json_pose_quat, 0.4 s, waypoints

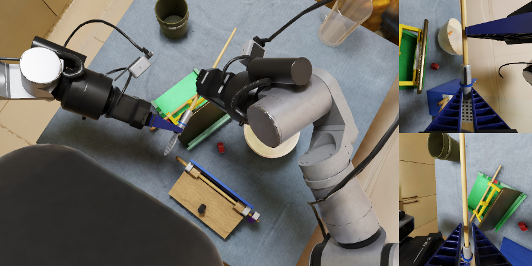R 349 46 192, 10 56 -82, 10 -83 -55, 19. L 259 53 174, 27 -88 -38, -12 -43 90, 16. Camera 167 -56 904, 14 9 -99, 52 -85 0
{"right": {"position": [0.349, 0.046, 0.192], "rotation": [0.289, -0.955, -0.031, -0.064], "gripper": 0.019}, "left": {"position": [0.259, 0.053, 0.174], "rotation": [0.535, 0.832, 0.023, 0.147], "gripper": 0.016}}

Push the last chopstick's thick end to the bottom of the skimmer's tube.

{"right": {"position": [0.338, 0.018, 0.222], "rotation": [0.261, -0.964, 0.013, -0.052], "gripper": 0.042}, "left": {"position": [0.258, 0.053, 0.174], "rotation": [0.535, 0.832, 0.022, 0.146], "gripper": 0.000}}
